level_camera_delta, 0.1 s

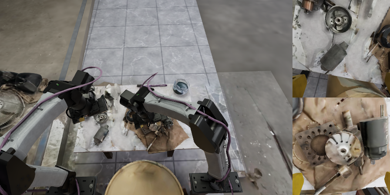R 13 745 379, 20 96 19, 94 -24 23, 94. L -243 665 374, 8 97 21, 92 -15 35, 91. Camera 846, -2 82 57, 100 2 0

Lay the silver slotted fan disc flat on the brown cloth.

R500501501501500500500 L500500500500500500499
